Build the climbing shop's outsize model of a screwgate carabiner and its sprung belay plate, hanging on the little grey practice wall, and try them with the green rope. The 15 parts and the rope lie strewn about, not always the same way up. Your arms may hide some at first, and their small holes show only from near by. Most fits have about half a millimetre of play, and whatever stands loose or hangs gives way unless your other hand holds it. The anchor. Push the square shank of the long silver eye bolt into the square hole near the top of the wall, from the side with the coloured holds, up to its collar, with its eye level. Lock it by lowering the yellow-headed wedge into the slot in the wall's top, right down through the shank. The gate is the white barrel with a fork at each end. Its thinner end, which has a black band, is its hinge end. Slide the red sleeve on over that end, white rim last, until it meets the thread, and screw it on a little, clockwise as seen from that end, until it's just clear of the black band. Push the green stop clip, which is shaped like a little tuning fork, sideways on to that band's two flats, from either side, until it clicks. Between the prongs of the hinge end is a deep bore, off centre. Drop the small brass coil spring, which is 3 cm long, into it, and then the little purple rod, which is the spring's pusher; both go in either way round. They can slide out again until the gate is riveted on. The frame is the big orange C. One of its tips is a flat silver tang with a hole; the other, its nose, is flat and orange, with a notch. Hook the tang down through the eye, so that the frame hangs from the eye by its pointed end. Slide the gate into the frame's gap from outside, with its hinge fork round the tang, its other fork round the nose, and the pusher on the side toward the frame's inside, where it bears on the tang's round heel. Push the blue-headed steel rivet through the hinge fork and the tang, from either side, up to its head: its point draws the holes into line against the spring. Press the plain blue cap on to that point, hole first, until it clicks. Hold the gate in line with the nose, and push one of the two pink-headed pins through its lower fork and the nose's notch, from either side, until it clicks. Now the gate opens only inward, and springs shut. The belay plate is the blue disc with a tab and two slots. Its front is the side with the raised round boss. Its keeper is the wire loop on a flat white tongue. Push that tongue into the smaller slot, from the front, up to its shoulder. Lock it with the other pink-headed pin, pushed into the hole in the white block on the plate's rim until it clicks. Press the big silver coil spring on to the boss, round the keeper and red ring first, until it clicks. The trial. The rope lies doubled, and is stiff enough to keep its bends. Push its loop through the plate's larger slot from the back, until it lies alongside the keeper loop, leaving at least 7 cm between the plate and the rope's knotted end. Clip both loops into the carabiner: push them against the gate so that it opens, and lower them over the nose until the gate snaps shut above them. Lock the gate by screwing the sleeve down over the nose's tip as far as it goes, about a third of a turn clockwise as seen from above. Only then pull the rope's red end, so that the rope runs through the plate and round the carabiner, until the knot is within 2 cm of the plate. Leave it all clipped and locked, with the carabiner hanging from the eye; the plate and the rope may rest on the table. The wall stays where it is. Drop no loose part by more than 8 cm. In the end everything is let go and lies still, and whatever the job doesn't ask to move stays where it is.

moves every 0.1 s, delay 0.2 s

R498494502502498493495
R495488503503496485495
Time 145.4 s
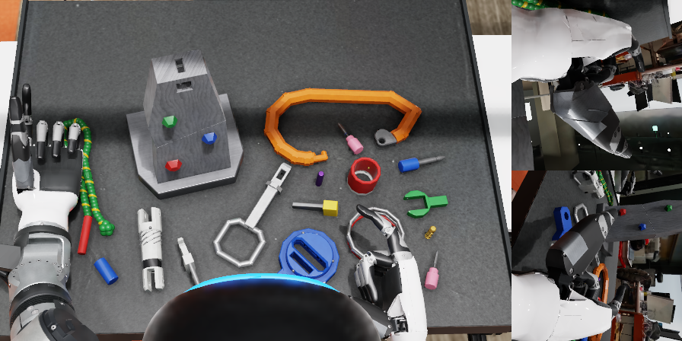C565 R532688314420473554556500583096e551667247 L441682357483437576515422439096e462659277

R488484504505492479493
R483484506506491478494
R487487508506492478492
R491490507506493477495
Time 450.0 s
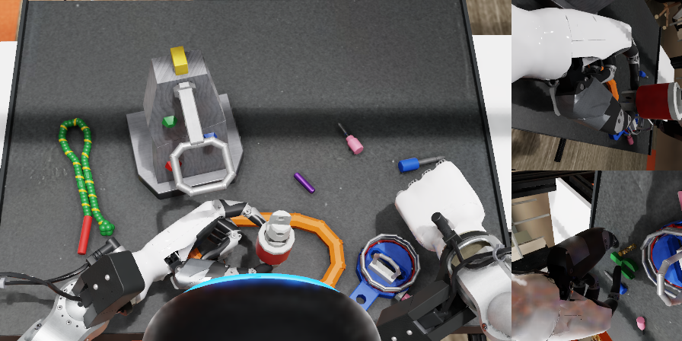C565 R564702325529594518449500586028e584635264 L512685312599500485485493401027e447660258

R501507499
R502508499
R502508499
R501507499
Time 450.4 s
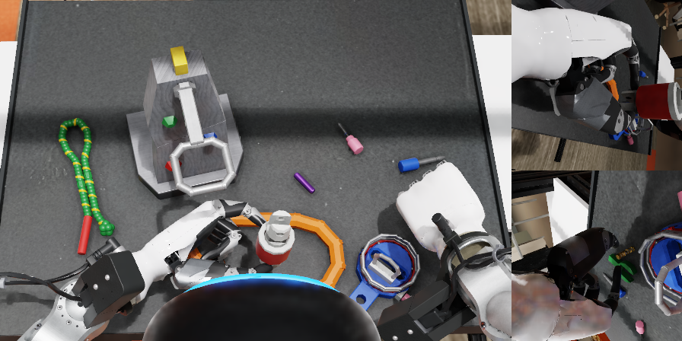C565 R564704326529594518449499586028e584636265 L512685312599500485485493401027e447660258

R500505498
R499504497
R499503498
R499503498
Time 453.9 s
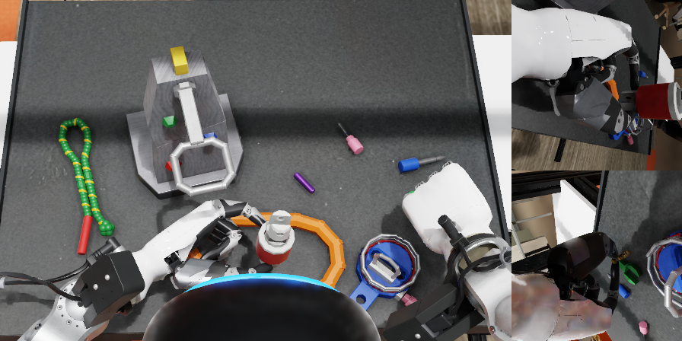C565 R566700325531593518448501585005e585633263 L512685312599500485485493401027e447660259

R498495504
R500495504
R500495504
R500495504
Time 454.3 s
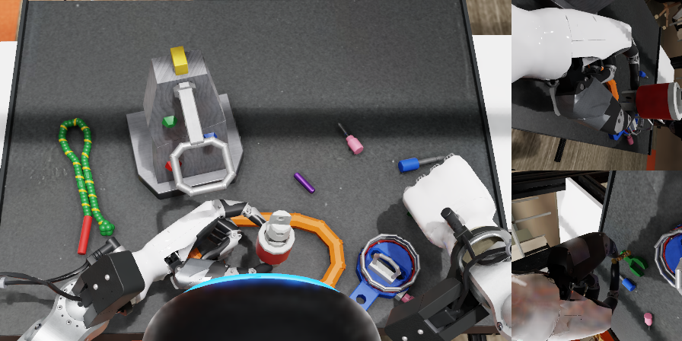C565 R565696324530594518448500585005e586630263 L512685312599500485485493401027e447660259

R500496504
R501496504
R499477502500494501500
R497458499500488501500
R489447496500482502500
R476449495499480505500
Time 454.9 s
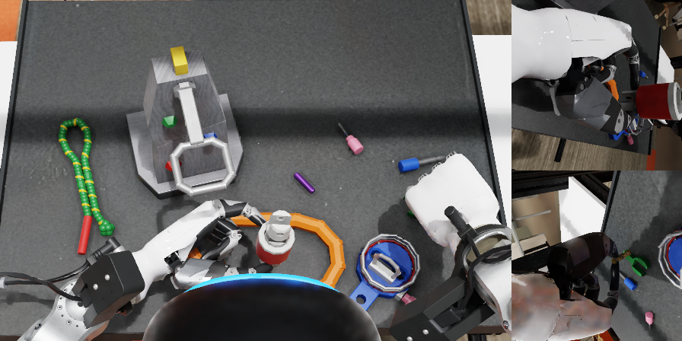C565 R566690324531593519443502582005e587624262 L512685312599500485485493401027e447660259

R470453494499479505500
R468456493498479505500
R466460492498479505500
R465463492498479505500
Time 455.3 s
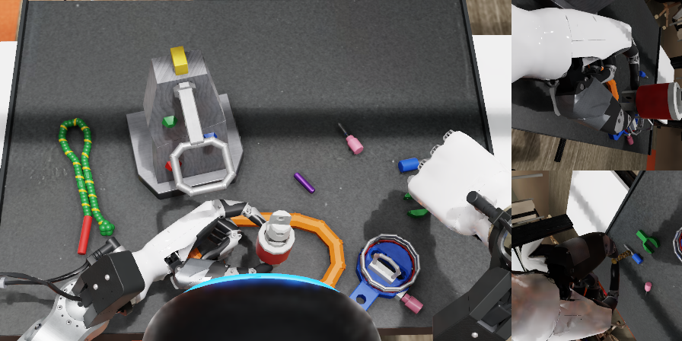C565 R559674321523594524425501566005e587611258 L512685312599500485485493401027e447660259

R463466492499480504500
R463468493499481503500
R462472494499482503500
R461476494498483503500
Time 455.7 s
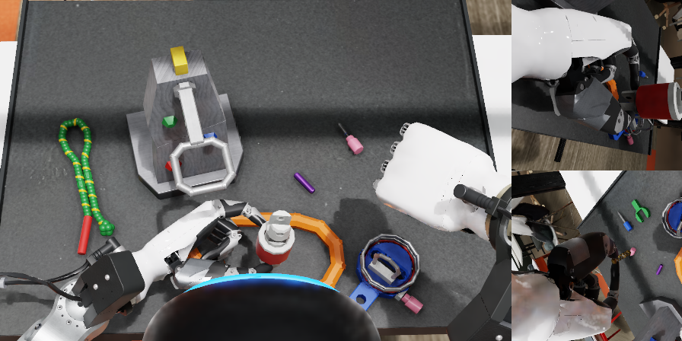C565 R546663318513595527410500543005e586609259 L512685312599500485485493401027e447660259

R471482496499488503500
R471484495499489503500
R470486496499489503500
R467486496499488503500
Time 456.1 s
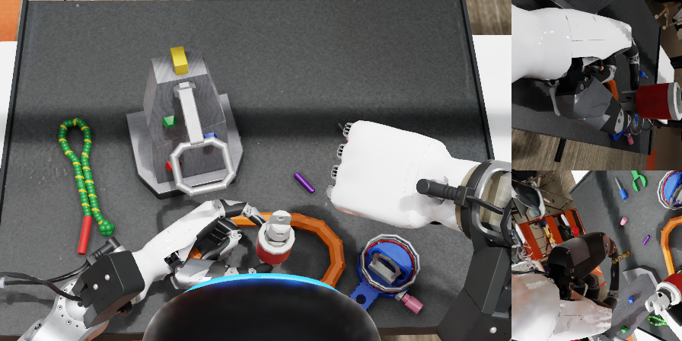C565 R535658315507596528403500525005e586613265 L512685312599500485485493401027e447660259

R480490498498494502500
R484494498498496502500
R484497498498497502500
R482496499498496503500
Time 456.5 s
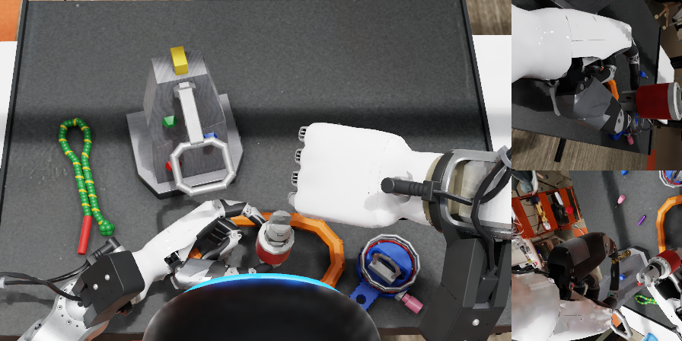C565 R526655314503596528401499514005e584616271 L512685312599500485485493401027e447660259

R485496499499497503500
R487496499499497503500
R489496500499498502500
R489496500
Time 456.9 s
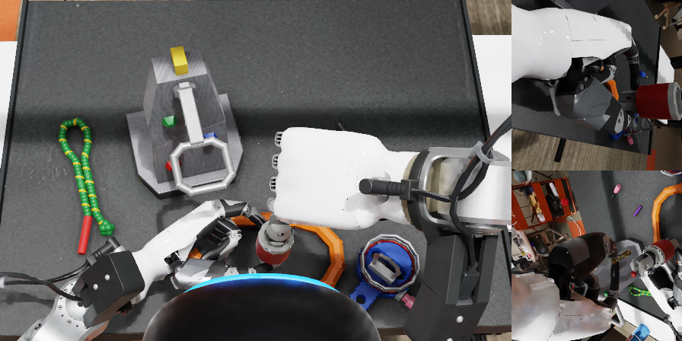C565 R521655313500596527400498509005e582618274 L512685312599500485485493401027e447660259

R490496501499499502500
R490495501499498502500
R491495500499498502500
R495496501
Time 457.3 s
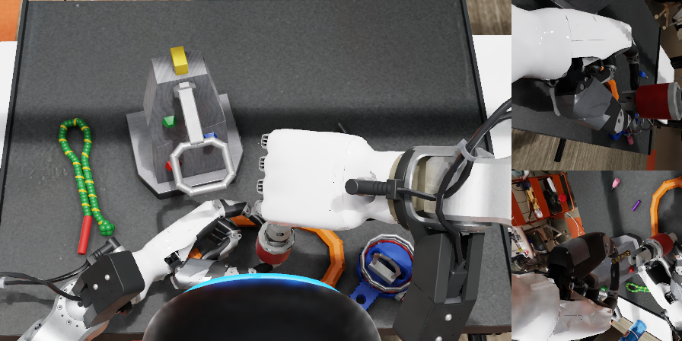C565 R518655312499596527400498505005e581619276 L512685312599500485485493401027e447660259

R497496501
R497495501
R497495501
R497495501
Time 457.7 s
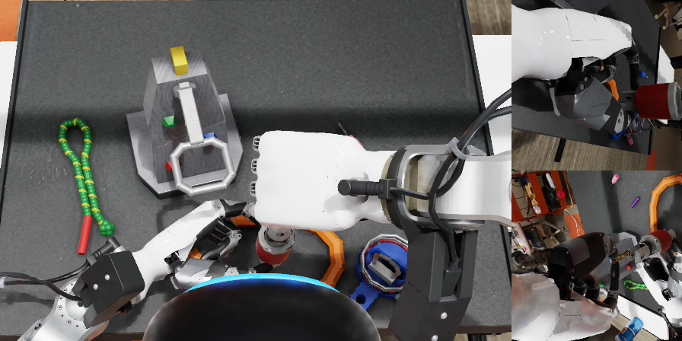C565 R518655312500596527400498505005e581619277 L512685312599500485485493401027e447660259

R497495501
R497495501
R497495501
R498496501
R498496501
R498496501
R498496501
R498496501
R498496501
R498496501
R499497501
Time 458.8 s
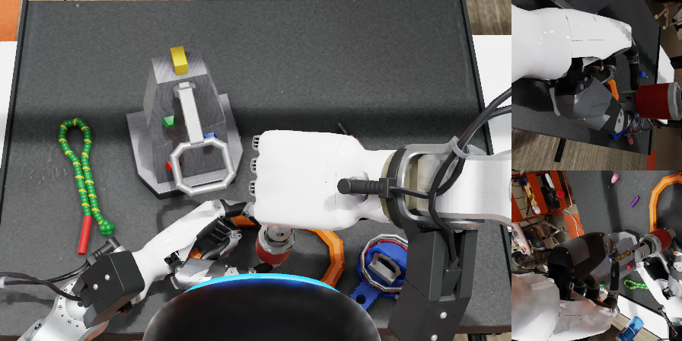C565 R517655312499597526400498505005e580619277 L512685312599500485485493401027e447660259

R499497501
R499498501
hold
hold
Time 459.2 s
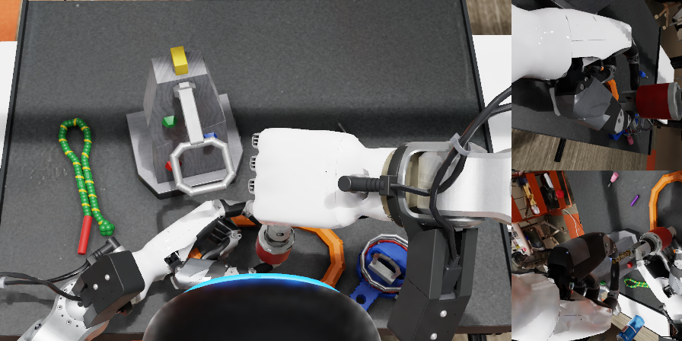C565 R517654312498597526400497505005e580619277 L512685312599500485485493401027e447660259

hold
R499502501
R499505502501500501500
R499505502
R500506502
R500506500
R500505500
R500503500
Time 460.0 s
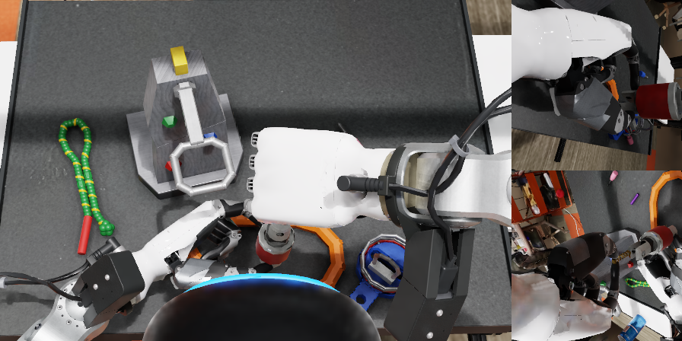C565 R517656313497597526400495506005e580620278 L512685312599500485485493401027e447660259

hold
hold
hold
hold
R500502499
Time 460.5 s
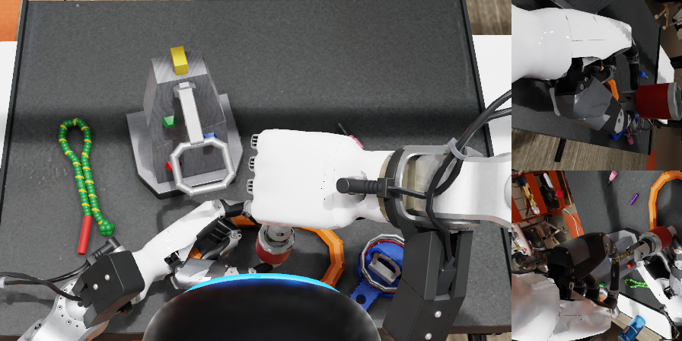C565 R517656313497596526400496506005e580621277 L512685312599500485485493401027e447660259

R500503499
R500503499
R500502499
hold
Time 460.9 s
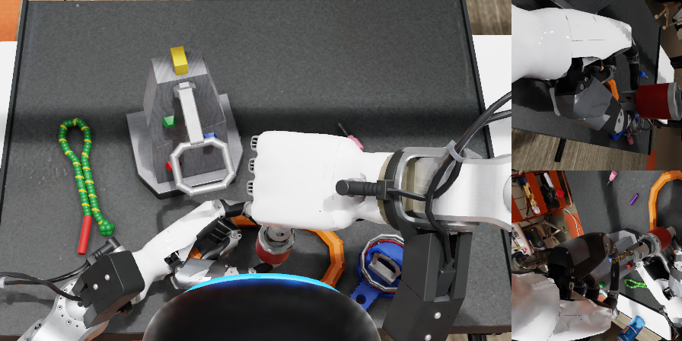C565 R517657313497596526400496505005e580621277 L512685312599500485485493401027e447660259

R500502500
R500502500
R500502500
R500502500
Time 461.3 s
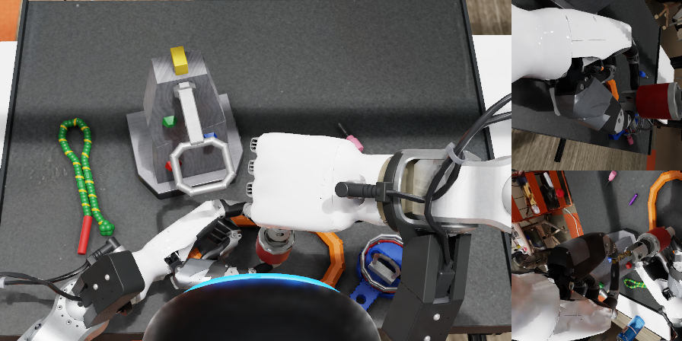C565 R516658313497596527400496505005e581621277 L512685312599500485485493401027e447660259

R500503499
R500504499
R500505499
R500505500
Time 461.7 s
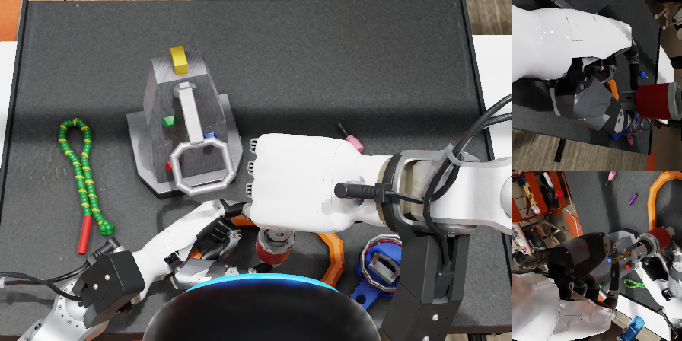C565 R516658313497596527400496505005e581622277 L512685312599500485485493401027e447660259

R500506499
R500506499
R500507499
R500506499
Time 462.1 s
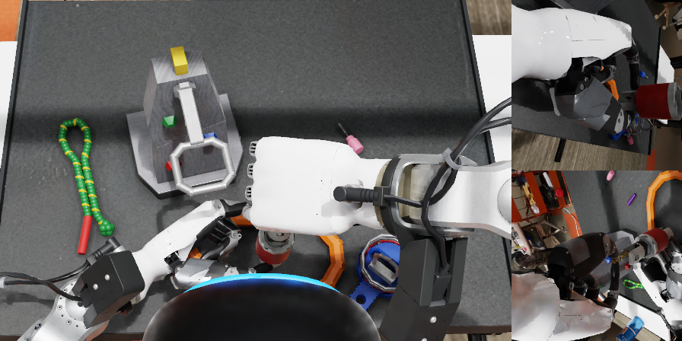C565 R516660313497596527400495505005e581622277 L512685312599500485485493401027e447660259

R500505499
R500504499
R500503499
R501503499
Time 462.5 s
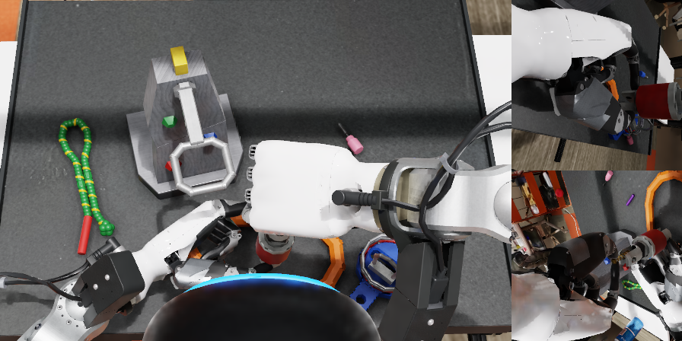C565 R516661313497596527400495505005e581623277 L512685312599500485485493401027e447660259

R501502499
R501502499
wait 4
R501502499
R501503499
R501502499
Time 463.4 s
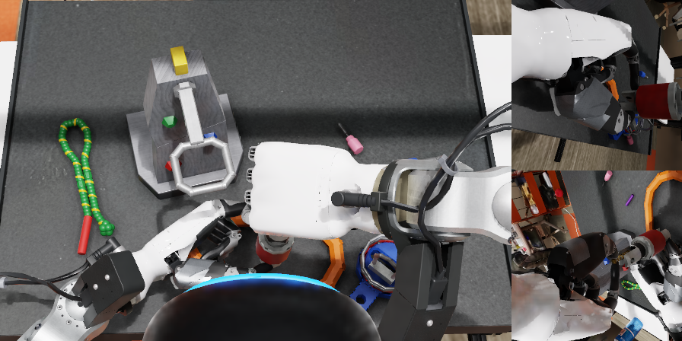C565 R516661313497596527400495505005e581623277 L512685312599500485485493401027e447660259

hold
hold
hold
R500500500500500500514
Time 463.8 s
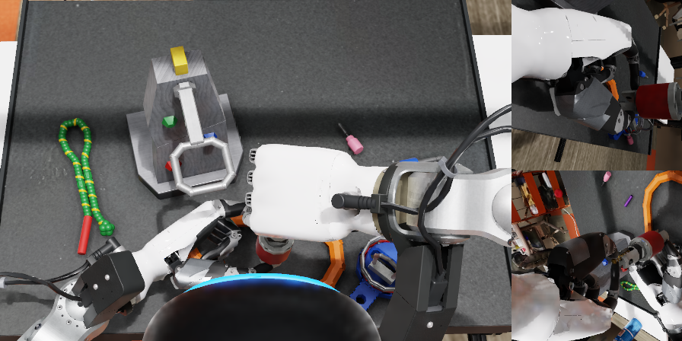C565 R516662312497596527400496505005e581623277 L512685312599500485485493401028e447660259

R500500500500500500514
R500500500500500500508
hold
hold
hold
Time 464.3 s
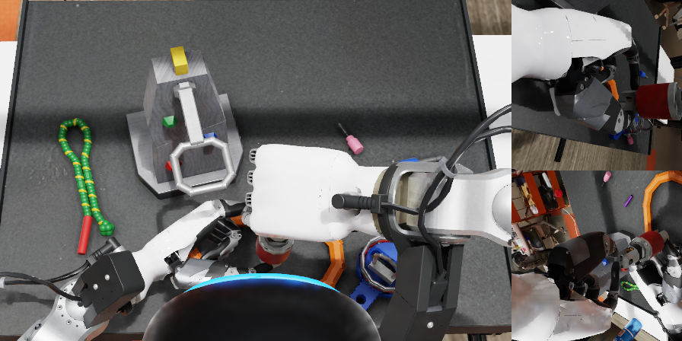C565 R516662312497596527400496505009e581623277 L512685312599500485485493401028e447660259

hold
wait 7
R501491500500500500506
R501482501500500500506
R513481503499505502506
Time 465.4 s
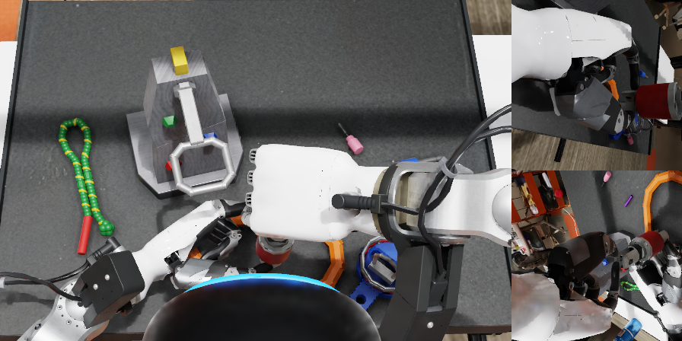C565 R517662312498596527400496505011e581623276 L512685312599500485485493401028e447660259

R525485507498510503500
R536495510496515504500
R535500511496516505500
R525501509497513504500
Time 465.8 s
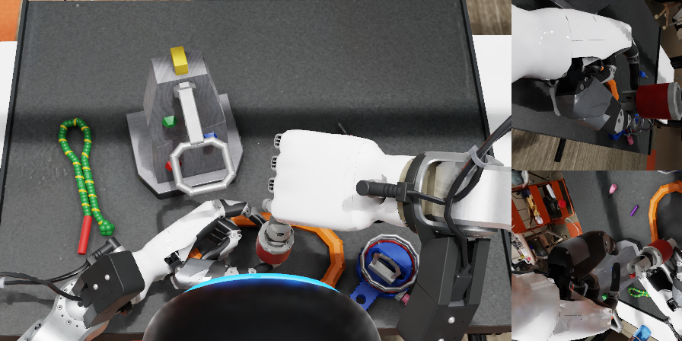C565 R525658314500597525401496515014e583619272 L512685312599500485485493401028e447660259

R524502511498513504505
R527505512497516505505
R524504511498514504500
R523505512498514504500
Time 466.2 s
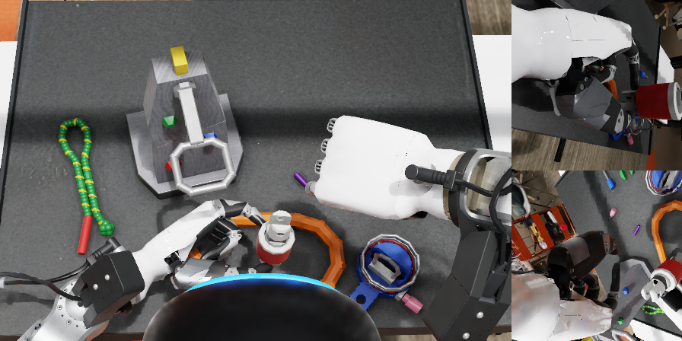C565 R535661317500598519406494533016e586617266 L512685312599500485485493401028e447660259

R526508514498516504500
R534515516496521504505
R535516516497522504505
R533519516496522504505
